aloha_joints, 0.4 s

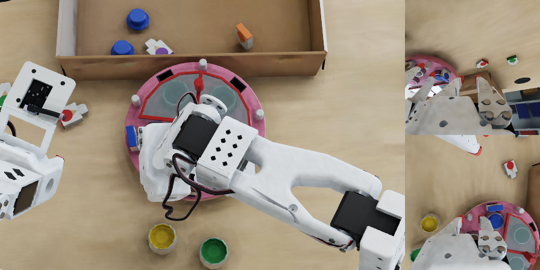R joints -63 6 -8 67 -54, 145 34 50, 19 28 -94, 98 1 20, 21. L joints 22 -63 43 74 92, 145 134 87, 51 -23 -83, 44 90 3, 16. Camera -120 -2 700, 42 -3 -91, -4 -100 1
[0.392, -1.096, 0.756, 1.298, 1.598, 0.14, -1.106, 0.109, -0.142, 1.177, -0.950, 0.19]

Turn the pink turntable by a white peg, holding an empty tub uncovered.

[0.392, -1.096, 0.756, 1.298, 1.598, 0.13, -1.080, 0.140, -0.132, 1.156, -0.948, 0.00]
